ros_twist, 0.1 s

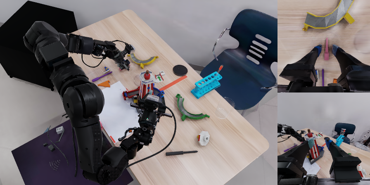R 294 -139 259, 78 63 0, 63 -78 -3, 34. L 380 233 13, 44 1 -90, -2 -100 -3, 29. Camera -98 -572 1094, 33 47 -82, 83 -56 1

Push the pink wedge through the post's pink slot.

right_twist: {linear: {x: 0.000, y: 0.000, z: 0.000}, angular: {x: 0.00, y: 0.00, z: 0.00}}
right_gripper: {position: 0.035}
left_twist: {linear: {x: 0.000, y: 0.000, z: 0.000}, angular: {x: -0.01, y: 0.00, z: 0.03}}
left_gripper: {position: 0.000}
